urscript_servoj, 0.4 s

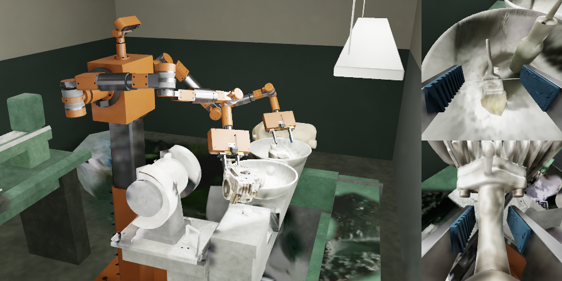R joints 5 94 -17 -57 70 100 108, 593 -246 213, 29 -58 -76, -78 -60 16, 41. L joints -129 -72 87 -69 -57 88 66, 666 420 115, 39 -63 -67, -88 -47 -6, 73. Camera 1031 -1678 880, -32 88 -34, 94 34 0
servoj([0.0830, 1.6354, -0.2974, -0.9938, 1.2150, 1.7491, 1.8840]) # right
rq_move(136) # right
servoj([-2.2492, -1.2491, 1.5139, -1.1995, -0.9884, 1.5369, 1.1509]) # left
rq_move(42) # left

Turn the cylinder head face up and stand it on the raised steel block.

servoj([-0.0002, 1.5838, -0.3467, -0.8239, 1.1901, 1.7816, 1.9277]) # right
rq_move(255) # right
servoj([-2.2367, -1.2524, 1.5120, -1.1835, -0.9883, 1.5166, 1.1799]) # left
rq_move(47) # left
